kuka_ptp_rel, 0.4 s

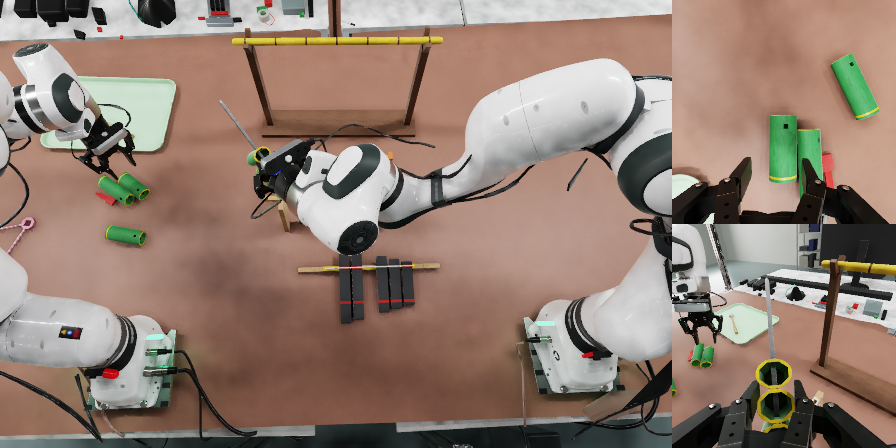R joints 22 31 51 -109 -112 137 114, 353 163 269, 70 50 -51, 57 -82 -3, 40. L joints -8 17 17 -129 -8 130 143, 460 599 78, -26 -8 -96, -76 62 16, 55. Camera -90 16 1039, 36 1 -93, -3 -100 -2

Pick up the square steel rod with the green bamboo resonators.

R: PTP_REL {A1 -0.05, A2 -0.06, A3 0.00, A4 -0.07, A5 -0.09, A6 0.12, A7 -0.01}
R: GRIP(0.0)
L: PTP_REL {A1 3.39, A2 2.45, A3 -2.61, A4 -3.73, A5 -10.50, A6 8.22, A7 11.09}
L: GRIP(55.1)
